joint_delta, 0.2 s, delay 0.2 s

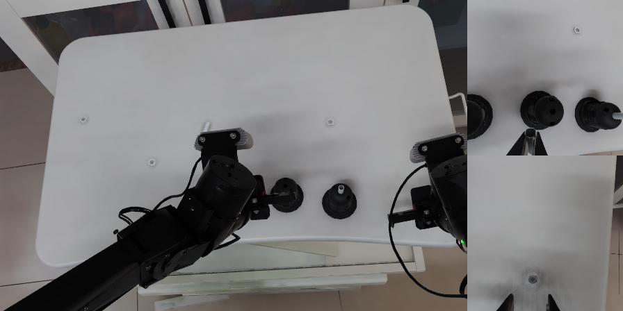R joints 32 72 45 -24 10 16, 292 -171 41, 56 12 -82, 21 -98 0, 24. L joints -44 68 56 -27 -14 -41, 277 90 111, 60 -29 -75, -4 -94 33, 7. Camera 0 11 849, 40 14 -90, 5 -99 -13

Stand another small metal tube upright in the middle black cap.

R500500500500500500501 L433463344777406506493
